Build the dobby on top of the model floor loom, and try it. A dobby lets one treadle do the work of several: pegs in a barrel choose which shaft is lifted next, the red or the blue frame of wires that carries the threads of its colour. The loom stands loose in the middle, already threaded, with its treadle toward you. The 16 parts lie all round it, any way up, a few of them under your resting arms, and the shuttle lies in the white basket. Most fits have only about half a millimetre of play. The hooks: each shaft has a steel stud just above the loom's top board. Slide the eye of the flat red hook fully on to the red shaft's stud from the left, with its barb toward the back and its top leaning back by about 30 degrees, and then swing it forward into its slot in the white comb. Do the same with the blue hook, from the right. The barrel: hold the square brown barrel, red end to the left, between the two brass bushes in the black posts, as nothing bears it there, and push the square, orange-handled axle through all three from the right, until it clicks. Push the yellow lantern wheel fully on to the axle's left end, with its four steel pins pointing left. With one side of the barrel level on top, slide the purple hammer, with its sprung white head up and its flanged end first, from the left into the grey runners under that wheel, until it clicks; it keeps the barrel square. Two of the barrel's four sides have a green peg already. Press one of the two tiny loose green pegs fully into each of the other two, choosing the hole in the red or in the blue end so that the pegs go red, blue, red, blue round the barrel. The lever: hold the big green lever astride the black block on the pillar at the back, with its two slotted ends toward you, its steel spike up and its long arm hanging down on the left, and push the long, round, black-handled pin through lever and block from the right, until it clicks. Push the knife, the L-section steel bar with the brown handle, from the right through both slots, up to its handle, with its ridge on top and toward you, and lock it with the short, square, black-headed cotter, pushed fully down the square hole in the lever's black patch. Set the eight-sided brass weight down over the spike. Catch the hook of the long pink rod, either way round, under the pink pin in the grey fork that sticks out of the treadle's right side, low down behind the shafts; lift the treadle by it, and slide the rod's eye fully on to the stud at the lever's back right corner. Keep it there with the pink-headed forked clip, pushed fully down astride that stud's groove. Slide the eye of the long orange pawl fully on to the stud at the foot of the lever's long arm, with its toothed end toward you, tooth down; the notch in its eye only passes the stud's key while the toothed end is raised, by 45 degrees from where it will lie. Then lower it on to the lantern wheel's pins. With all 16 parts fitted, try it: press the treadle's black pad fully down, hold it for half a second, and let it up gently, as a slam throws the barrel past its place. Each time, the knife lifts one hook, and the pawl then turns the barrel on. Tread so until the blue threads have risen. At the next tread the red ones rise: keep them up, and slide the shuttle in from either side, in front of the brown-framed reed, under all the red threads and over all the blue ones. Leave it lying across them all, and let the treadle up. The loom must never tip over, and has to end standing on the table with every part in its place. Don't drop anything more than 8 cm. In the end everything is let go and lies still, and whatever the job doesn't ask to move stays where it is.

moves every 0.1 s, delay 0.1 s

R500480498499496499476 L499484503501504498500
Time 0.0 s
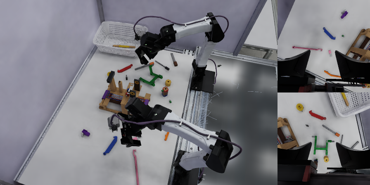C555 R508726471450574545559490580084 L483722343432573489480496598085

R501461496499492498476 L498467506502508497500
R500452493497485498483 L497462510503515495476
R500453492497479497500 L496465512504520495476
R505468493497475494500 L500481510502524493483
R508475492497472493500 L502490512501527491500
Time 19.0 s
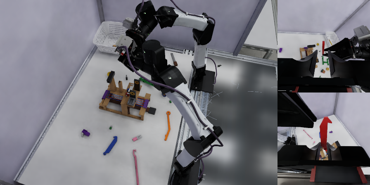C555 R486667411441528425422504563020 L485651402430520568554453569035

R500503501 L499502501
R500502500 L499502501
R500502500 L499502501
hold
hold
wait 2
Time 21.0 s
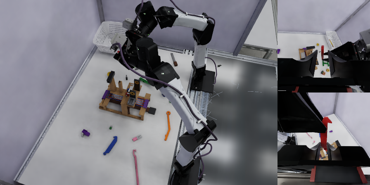C555 R486667411441529425423505563020 L480654408430522568554453570035

L493490500501499503500
L493490499501499503500
L495489497501500504500
L496488496501500504500
L497487495501499504500
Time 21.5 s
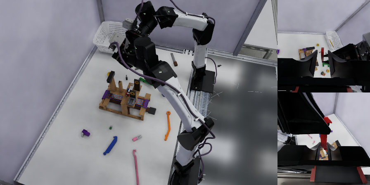C555 R486667411441529425423505563020 L479655410431522568554453570035

L497488495501499503500
L497488495501499503500
L497490495501499503500
L498495496
L499499498
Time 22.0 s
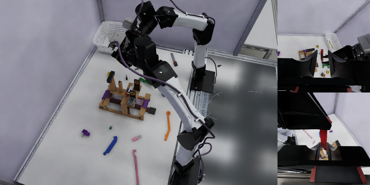C555 R486667411441529425423505563020 L478652409430519568555453570035

hold
L501500499500500500466
L501500499500500500466
L501500499500500500479
L501499500500500500493
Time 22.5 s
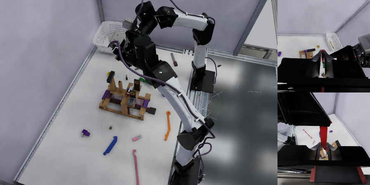C555 R486667411441529425423505563020 L478652409429519568555454570008

L501499500501500500493
L501499500500500500493
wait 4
R500500500499500500525
R500500500499500500525
R500500500499500500523
R501496500
R501494500
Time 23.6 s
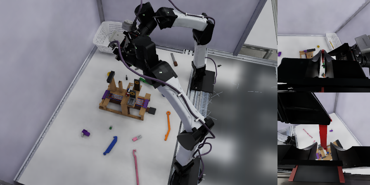C555 R486669411441530425423505563043 L478652409429519568555455570008

R501494500
R501495500
R502496500
R502496501
R505496505
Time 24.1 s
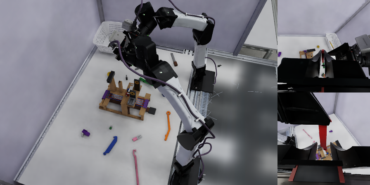C555 R485668411441529425423505563043 L478652409429519568555454570008

R507495508
R508494511
R508493510
R509494511
R509497510
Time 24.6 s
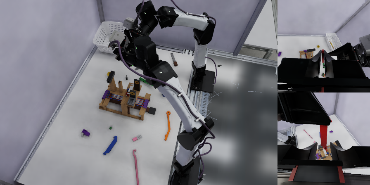C555 R487667412441528424422505562043 L478652408429519568555455570008

R510498510
R510499511
R510500510
R508503508502500497500
R507504506502500497500
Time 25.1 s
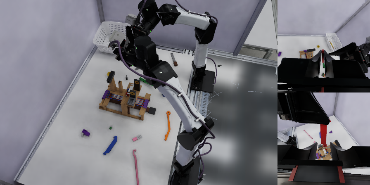C555 R488664414440526424422504563043 L478652408429519568555455570008

R506505505502500497500
R505504505
R504503505
R504502504
R503500503
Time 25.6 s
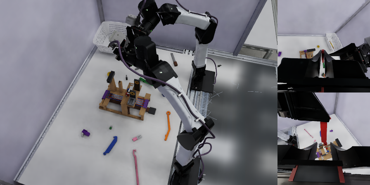C555 R489666415441529424422506563043 L478652408429519568555455570008

R503498501
R502496501
R501496500
R500496500
R499497500
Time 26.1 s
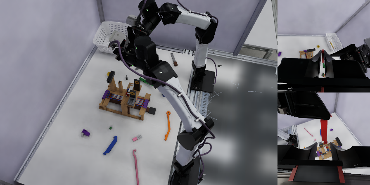C555 R490666416442530425422506563043 L478652408429519568555455570008

R499497500
R499497500
R499498500
R499498500
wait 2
R505501512500501498517 L490495490499500499493
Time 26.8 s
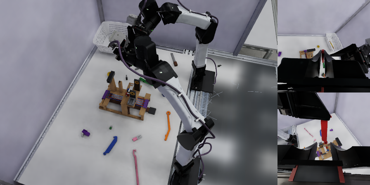C555 R490666416441529425422505563043 L478652408429519568555455570008

R511502525500502495517 L480489480497499499493
R517503534500502493512 L474486473496498498493
R517511532499502489500 L472507475492496496493
R516518524498502486500 L476532483487497494493
R512526518497502483500 L477553489483497491493
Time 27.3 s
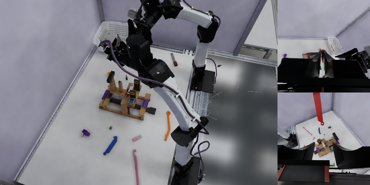C555 R492666427439532427426509566060 L470645401426518564552454572008

R509525510498501486500 L481546495485498493493
R507529508497502484500 L481550495485497493493
R505535508496503482500 L483552495485497494493
R504539511495504479500 L482556493484495494493
R504533508496503482500 L485542492488495496493
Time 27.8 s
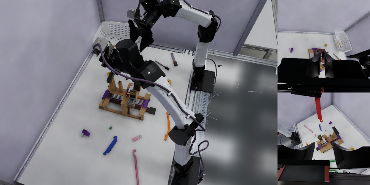C555 R494671432440537429430519569060 L464661400427535559546461580008

R503533507495504481500 L486536491489495499493
R502537505495504480500 L486539491488495499493
R501543508494505477500 L486548491486494498493
R500539506495504479500 L489533491490495500493
R500540506495505478500 L491530491490495501493
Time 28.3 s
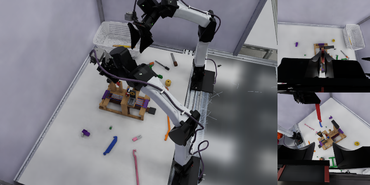C555 R495677437442542431437529571060 L461678399428548550540471587008

R500543505494505477500 L493532492490495501493
R501546506493506475500 L495540491488495501493
R501541505494505478500 L496531491490496501493
R501542505494505477500 L500530493490496502493
R503543505494506477500 L502526495490497503493
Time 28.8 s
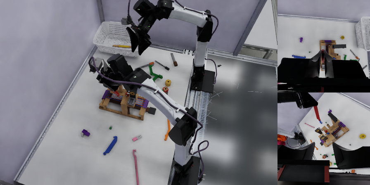C555 R494685440444548432446541574060 L459694396428557539534481592008

R503545506493506476500 L504532496489497502493
R505551509492508472500 L508535497488497501493
R505554509492509470500 L508535500488496501493
R508557510491510467500 L509530505489497502493
R510557509491511466500 L509527510490497502493
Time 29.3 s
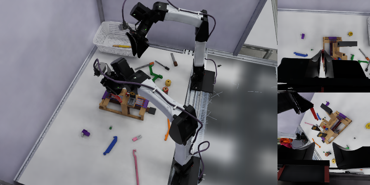C555 R494696444449555434462554575060 L461706397428563530532492594008

R513556509491511466500 L507523513492497501493
R514552508491511467500 L506520512494496501493
R513543505493509473500 L504515507496496500493
R513538504493508475500 L502507506497496501493
R514535502494507477500 L502502505498496502493
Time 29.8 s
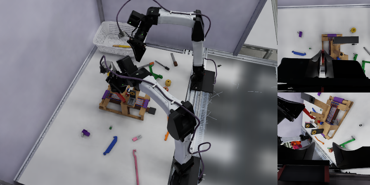C555 R496709448457563435487567573060 L465713403428565526533498594008

R514534502495507477500 L502501506498497502493
R513534502495506478500 L503502505498497501493
R512530501496505481500 L502502502498497501493
R511526500497504484500 L501503502498497500493
R510522499497503486500 L502503502498497500493
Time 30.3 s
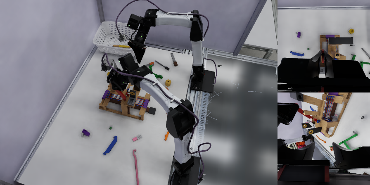C555 R497714450461565435499570571060 L466712406427563526532498595008

R510520498498502487500 L503503505497497500493
R509520498498502488500 L504504505497498500493
R509520498498502488500 L504504504497498500493
R508518499498501489500 L503505499497498500493
R506512499499501492500 L502504497497497500493
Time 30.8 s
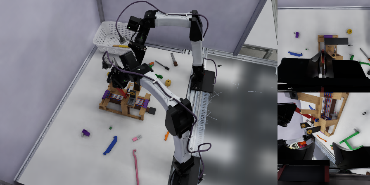C555 R499717449465566434505572570060 L466712410427563526532498595008

R503505500500501496500 L501503496497497500493
R502500500 L501503496497497500493
R501498500 L501504496497498500493
R500497500 L501504496497498500493
R500497500 L501504496497498500493
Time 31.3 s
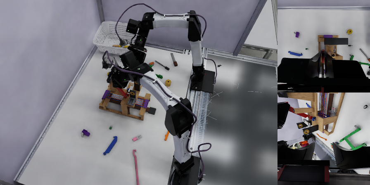C555 R500720449469568434510572569060 L466712409427563525531498595008

R500496500 L501504497
R500497500 L500503498
R500497500
R500497500
R500497500
